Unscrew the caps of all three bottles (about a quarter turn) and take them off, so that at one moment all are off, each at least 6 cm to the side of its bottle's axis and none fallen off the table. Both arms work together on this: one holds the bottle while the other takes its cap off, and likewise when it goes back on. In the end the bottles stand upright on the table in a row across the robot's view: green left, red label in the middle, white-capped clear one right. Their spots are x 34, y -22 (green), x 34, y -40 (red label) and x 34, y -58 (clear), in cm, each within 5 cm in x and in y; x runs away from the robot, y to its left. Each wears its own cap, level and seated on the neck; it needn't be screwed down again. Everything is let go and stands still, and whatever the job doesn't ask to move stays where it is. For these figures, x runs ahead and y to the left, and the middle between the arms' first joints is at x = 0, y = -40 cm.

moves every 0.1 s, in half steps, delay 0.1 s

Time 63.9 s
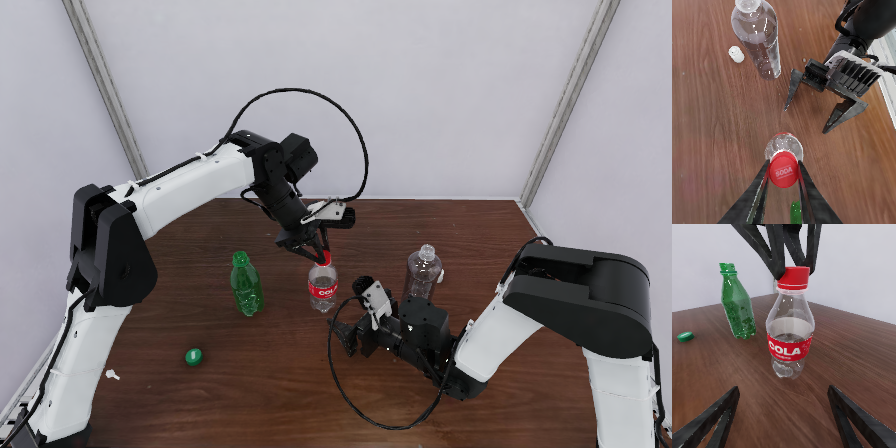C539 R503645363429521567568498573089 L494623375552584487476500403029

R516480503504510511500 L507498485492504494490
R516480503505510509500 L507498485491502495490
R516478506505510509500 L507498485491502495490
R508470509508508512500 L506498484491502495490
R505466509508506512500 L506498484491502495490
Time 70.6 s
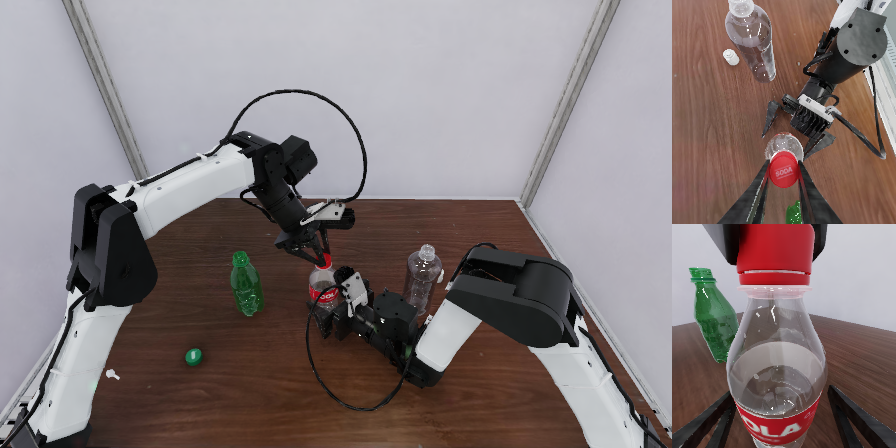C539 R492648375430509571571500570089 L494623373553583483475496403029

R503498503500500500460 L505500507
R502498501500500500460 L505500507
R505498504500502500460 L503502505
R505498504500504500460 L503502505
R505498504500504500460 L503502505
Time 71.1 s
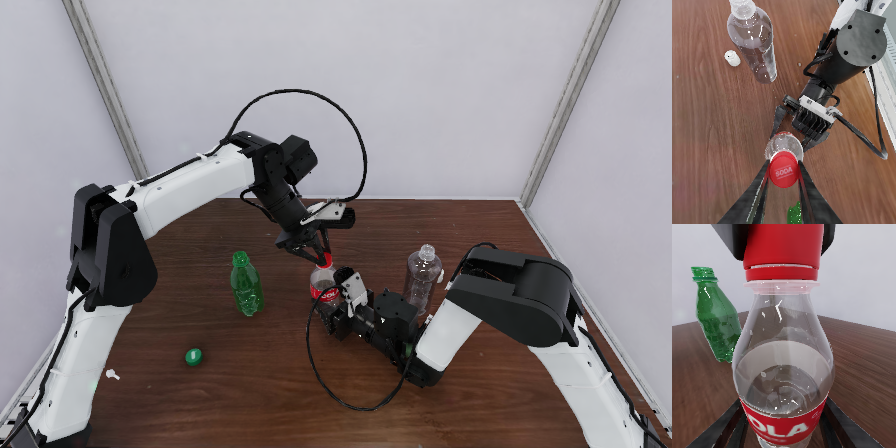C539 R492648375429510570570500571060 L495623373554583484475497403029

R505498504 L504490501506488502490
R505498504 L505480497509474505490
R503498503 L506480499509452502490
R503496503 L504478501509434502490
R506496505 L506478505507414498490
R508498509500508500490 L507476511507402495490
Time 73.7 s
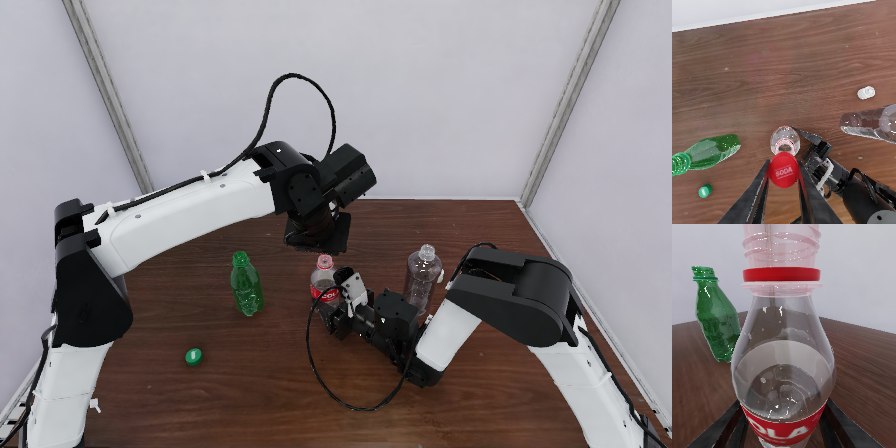C539 R493648375430509571571499571060 L493613374509585551598500483029

L420452590515512494490
L426442586516514493490
L450448563518516494490
L470460543517516496490
L488468524515512497490
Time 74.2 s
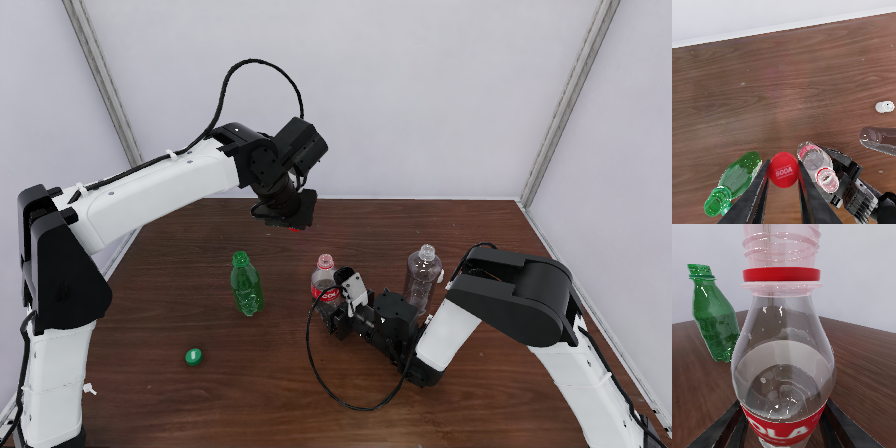C539 R493649375430510571571499570060 L479611388512585551598499479029

L493468515514508496490
L497478516511504499490
L495494519509502502490
L495494519509500502490
L493492520510498500490
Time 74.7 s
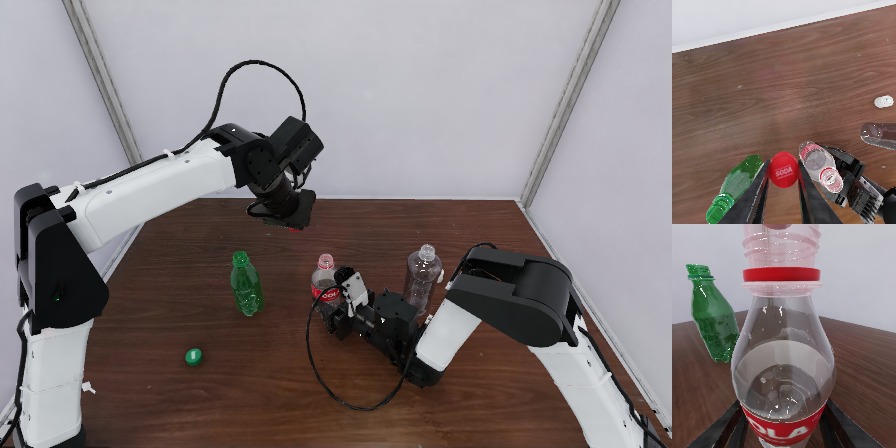C539 R493649376431510571572499570060 L480612388514586550597499474029

L493492520510498500490
L492492519510498500490
L492492519510498500490
L492492519510498500490
L492492519510498500490
L492492519510498500490
L493492518509498502490
L493488515509498502490
L494488511507498501490
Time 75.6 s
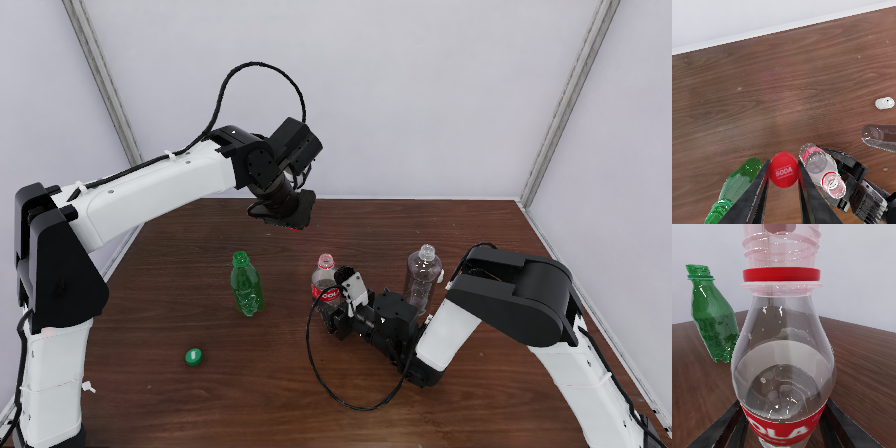C539 R493649376431510571572499570060 L480612389515585551597499474029

L495488506506498502490
L493490505506498502490
L493490505506498502490
L493490505506498502490
L492490504
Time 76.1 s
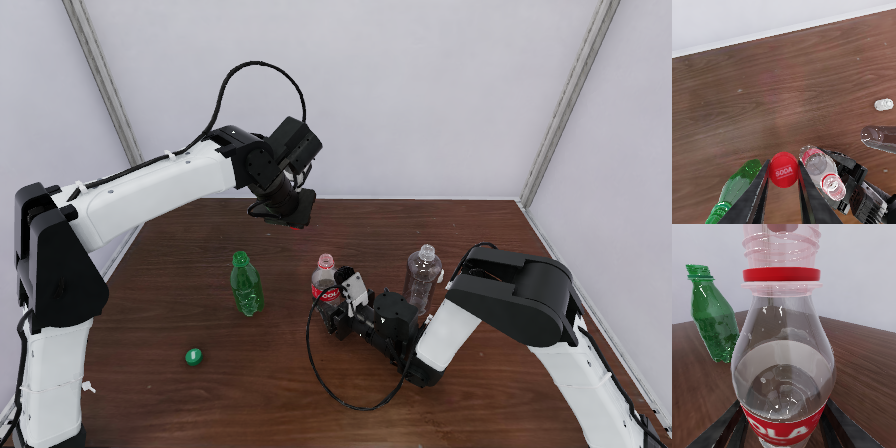C539 R493649376431510571572499570060 L480612390515584552596499474029

L492490504
L492490504
L492488504
L492488504
L502486494506494502490
R500500500 L513484482509492502490
L535484461507496501490
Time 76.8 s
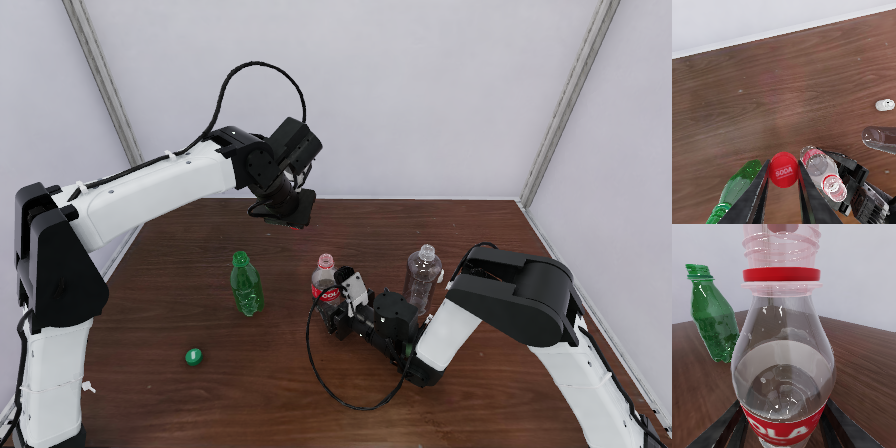C539 R493649376431510571572499570060 L480612390514584553597500475029

L552484444506500499490
L568488427504506498490
L570490423504506498490
L558498434501502498490
L546504445501500498490
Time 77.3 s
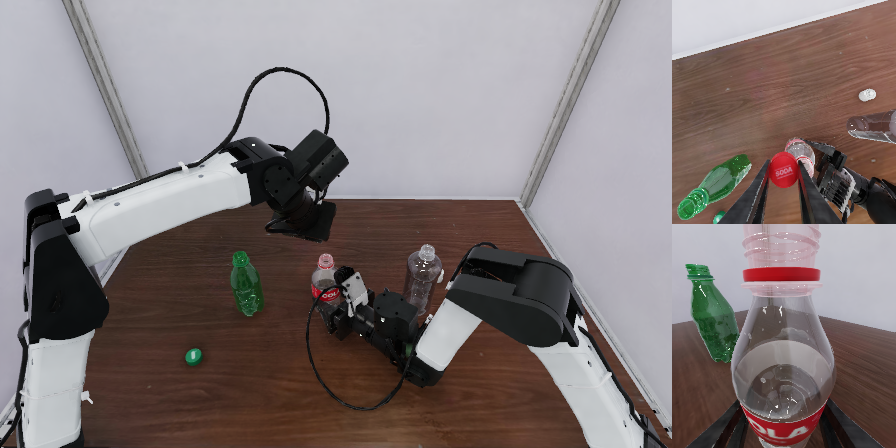C539 R493649376431510571572499570060 L492611378518583554595501468029

L525510466
L513516482
L509518486499500502490
L511516483496506502490
L505508494497504500490
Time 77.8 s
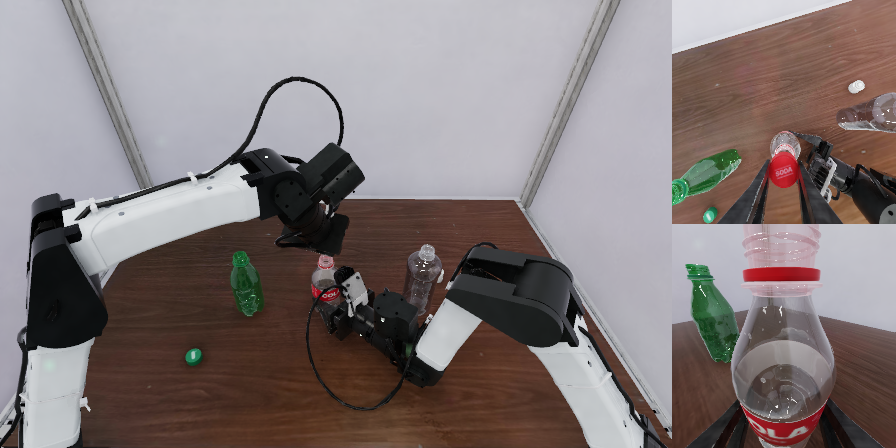C539 R493649376431510571572499570060 L495613374518583553594501467029

L498504506497500500490
L499504504
L500504500
L503504500
L501504498
L504504498
L504504498
L504504498
L504504498
L504504498
L504504498
L501504498
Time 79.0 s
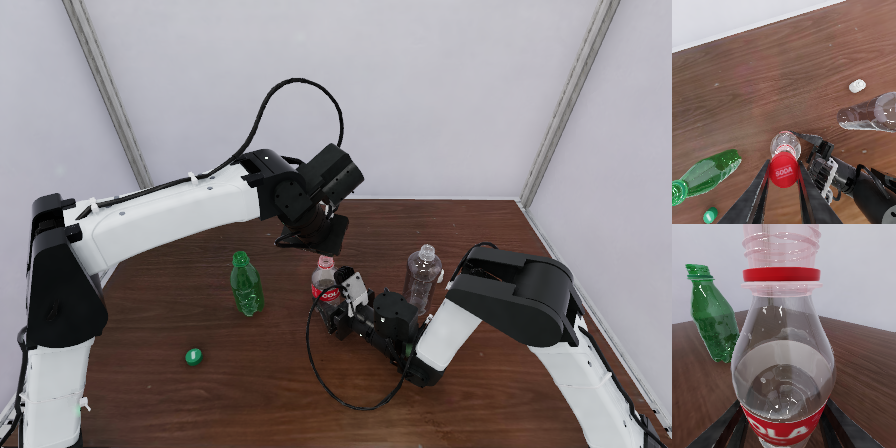C539 R493649376431510571572499570060 L495614375518583553594501466029

hold
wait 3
L498494499501502498490
L498488499504504495490
L500498500504508495490
L501508498504512495490
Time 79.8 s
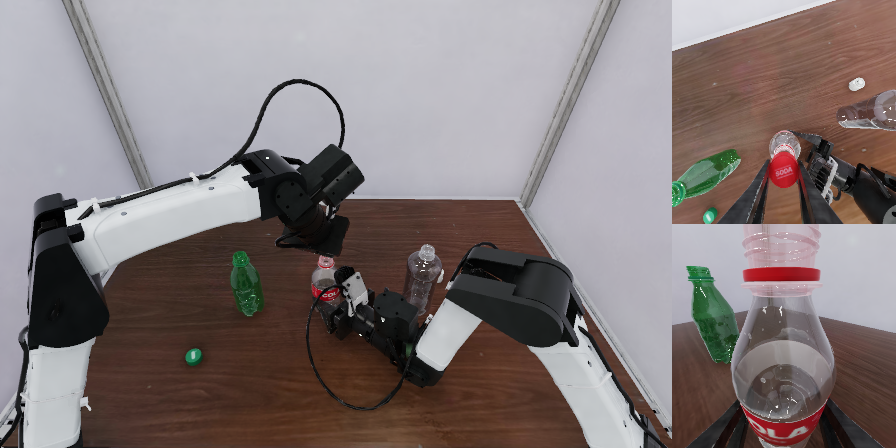C539 R493648376431509571572499570060 L495615375519584552594501465029

L501506498504512495490
L501492498505510494490
L503474500508508491490
L501470498508504491490
L500480497505502494490
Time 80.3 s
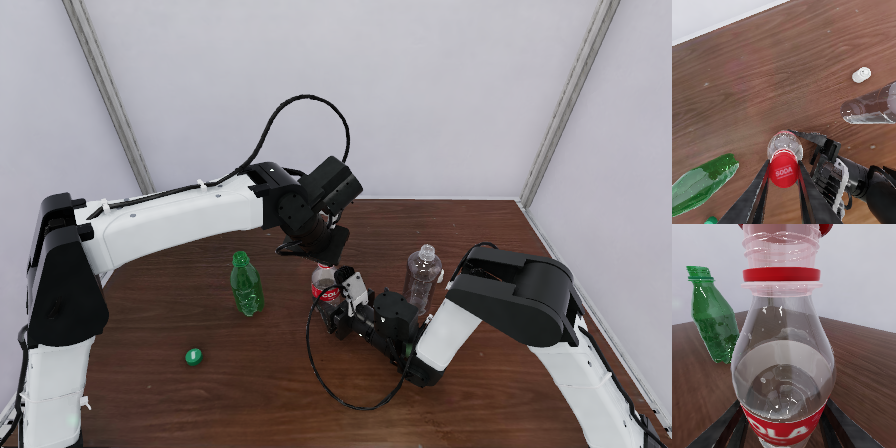C539 R493648376431509571572499570060 L495620375520585550592502460029

L501492498502502494490
L500492497
L500492497
L498492499
L498490499
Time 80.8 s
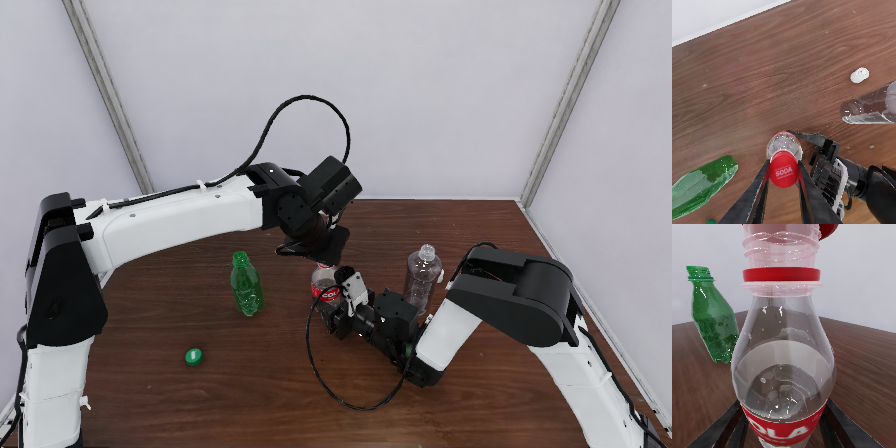C539 R493648376431509571572499570060 L496620375520584550591502460029

L498490496
L498490496
L498490496
L498490496
L498490496
L498490496
L498490496
L500490497
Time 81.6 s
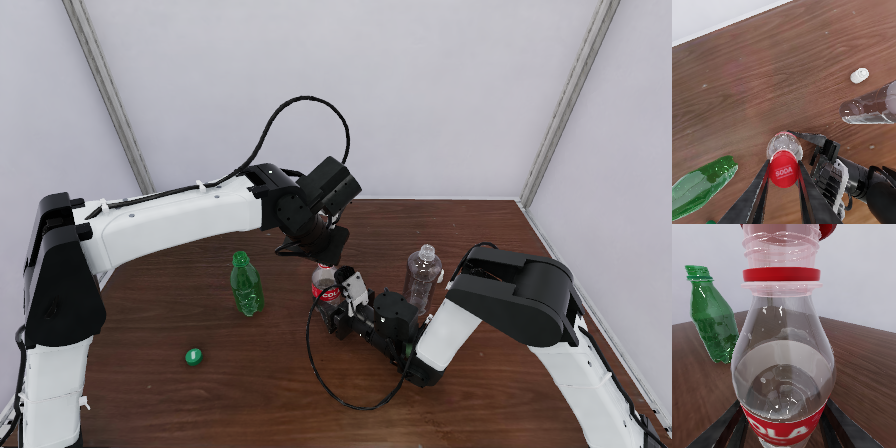C539 R493648376431510572572499569060 L495620375521584550591501459029

L501488498
L500488500
L500490500
L500490500
L499492502
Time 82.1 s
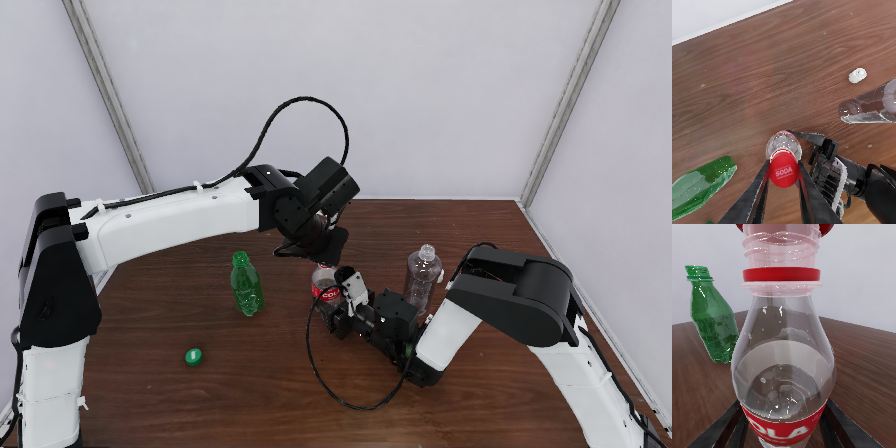C539 R493648376431510572572499569060 L496620375522584550591500459029

R500500500 L499494502
L500500500
L497506500
L497514500
L500518500
L503518500
L503514500
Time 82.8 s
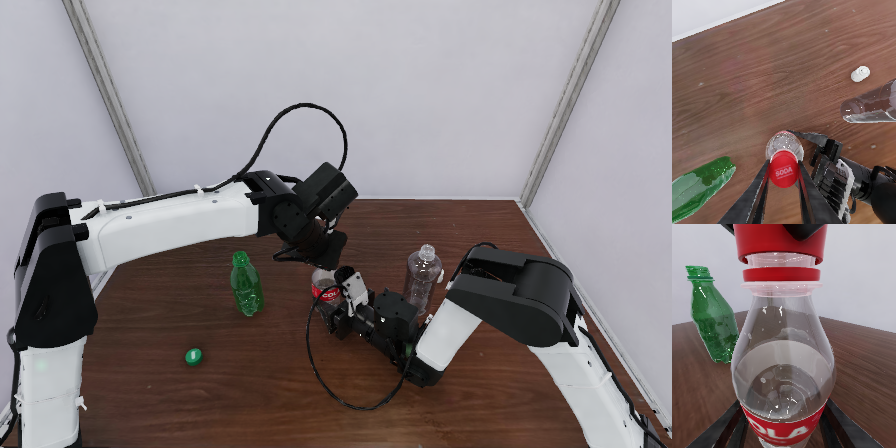C539 R493648376431510572572499569060 L495623375522584550591500459029

L503516500
L503518500
L503522500500502503490
L501524498499506504490
L501524498499514504490
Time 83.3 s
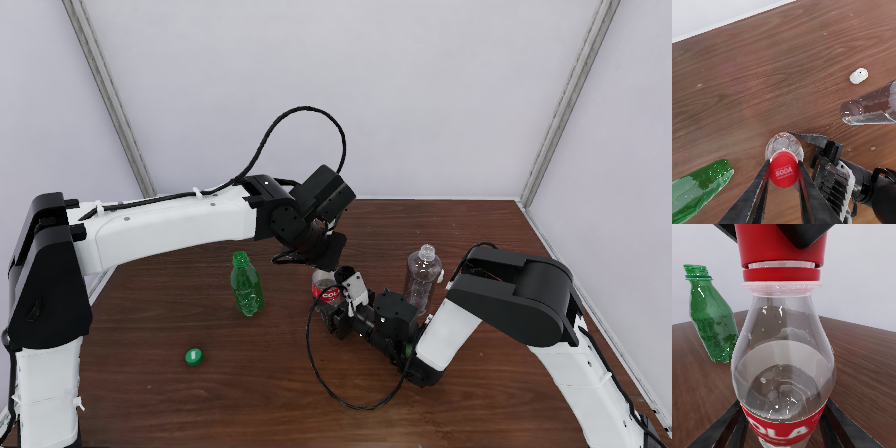C539 R493649376431510572572500569060 L495623375524582551591499459029

L503524497499522504490
L501522498498538506490
L501522498496550505490
L503518497496562505490
L501516496498568506490
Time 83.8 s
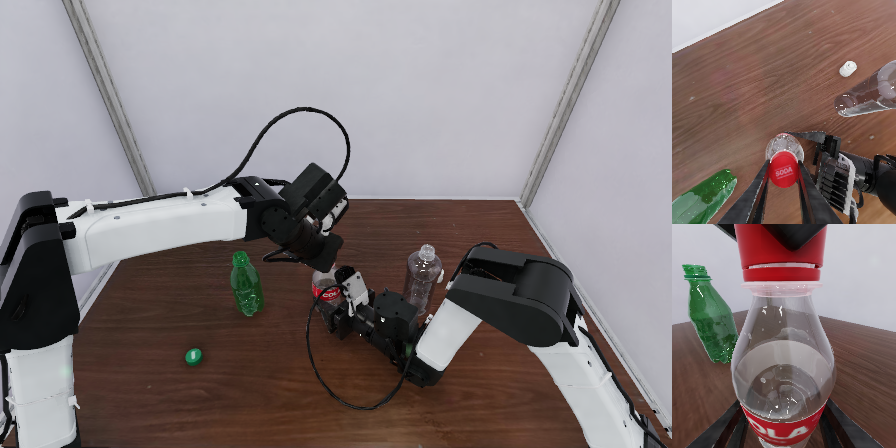C539 R493649376431510572572500569060 L496623375535582546581498441029

L502512494499564507490
L502508494499558507490
L502504494499540507490
L499502494498524506490
L500500497499512504490
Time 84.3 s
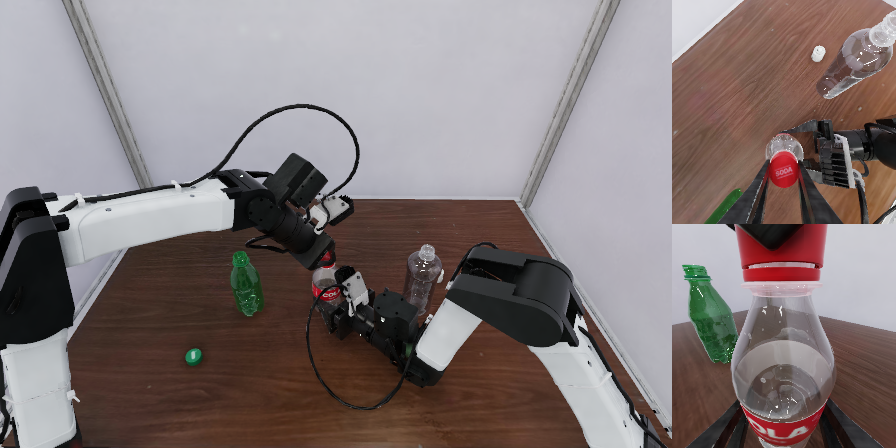C539 R493649376431510572572500569060 L496623374546582534560499420029

L500500497497506503490
L500500500497504503490
hold
R500498500500500500534 L498486499501502498522
R500500500500500500534 L497470497504500495522
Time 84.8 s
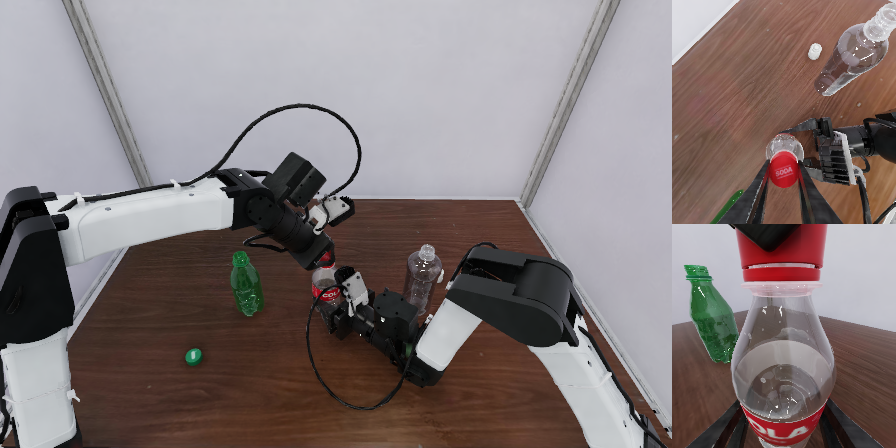C539 R493648376431510572572500569061 L496623374546582533558500419029

R500500500500500500531 L497470497504498495521
R502504501 L497472497504498495500
R505488497500500500500 L491462492501498498500
R510470491500500503500 L485456487497498503500
R526480475494500492500 L477440481
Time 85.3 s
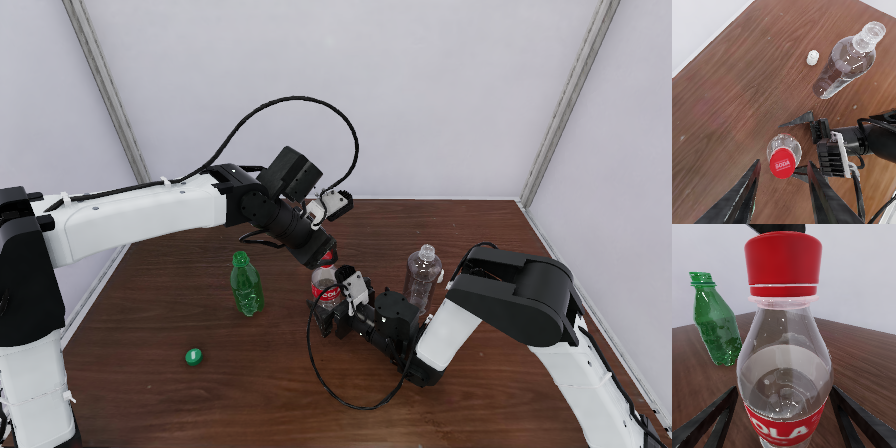C539 R493647375430508571572500570092 L495619374547581534558500419050

R540490461489502485500 L473418480
R550482453489502485500 L457432467496502505500
R551482448487502487500 L441456456491508508500
R543488439489504488500 L430480452496514505500
R538488435491506490500 L427494453501520498500
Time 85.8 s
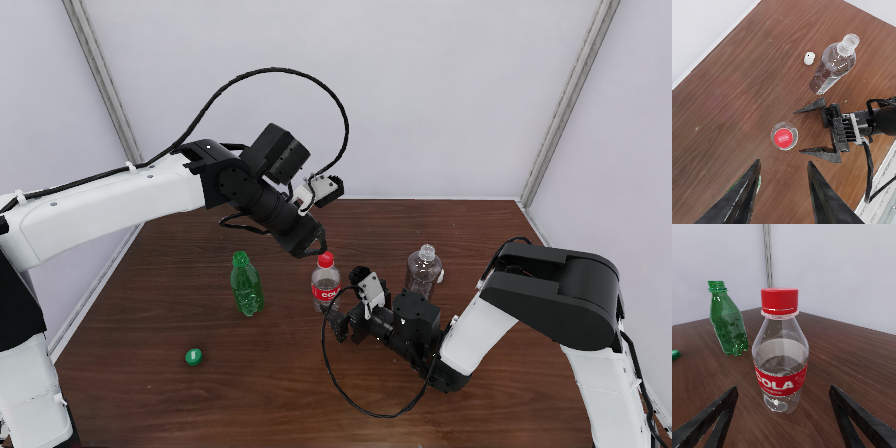C539 R502642367430514570571499571092 L488608369547582533557501418050

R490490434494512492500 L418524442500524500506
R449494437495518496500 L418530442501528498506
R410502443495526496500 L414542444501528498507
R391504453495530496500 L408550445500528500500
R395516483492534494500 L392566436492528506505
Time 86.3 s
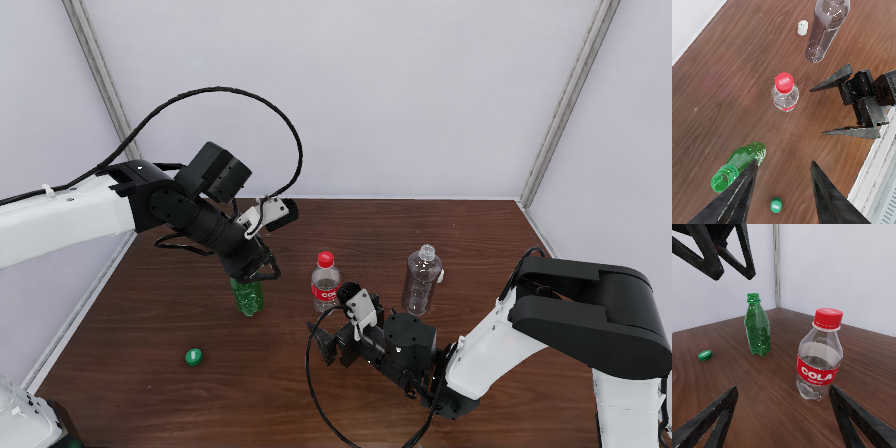C539 R488635353431510572572499569092 L467615358548584527548501412058

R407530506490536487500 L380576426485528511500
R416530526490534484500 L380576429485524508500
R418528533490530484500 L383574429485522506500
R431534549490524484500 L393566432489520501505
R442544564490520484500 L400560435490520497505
